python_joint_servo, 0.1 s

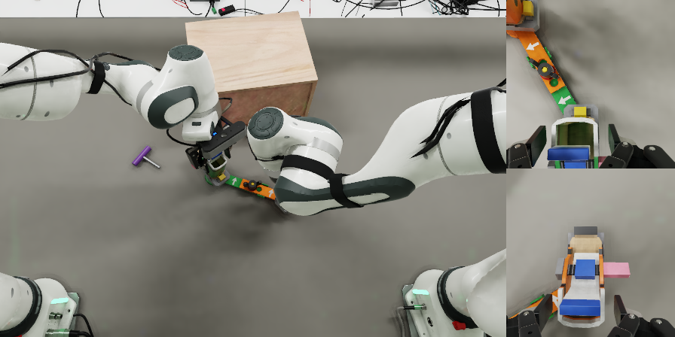R joints 33 12 25 -128 -16 126 121, 280 -128 109, 0 -24 -97, -79 -60 15, 72. L joints -7 28 -42 -115 3 131 93, 356 68 112, -26 -11 -96, -62 78 8, 72. Camera -60 -3 1028, 40 -3 -92, -3 -100 2
right.servo_j([0.574, 0.215, 0.430, -2.227, -0.274, 2.200, 2.115])
right.gripper.move(0.072)
left.servo_j([-0.118, 0.483, -0.728, -2.004, 0.054, 2.281, 1.617])
left.gripper.move(0.072)

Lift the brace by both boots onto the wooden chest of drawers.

right.gripper.move(0.068)
left.servo_j([-0.117, 0.485, -0.728, -2.001, 0.054, 2.280, 1.616])
left.gripper.move(0.068)
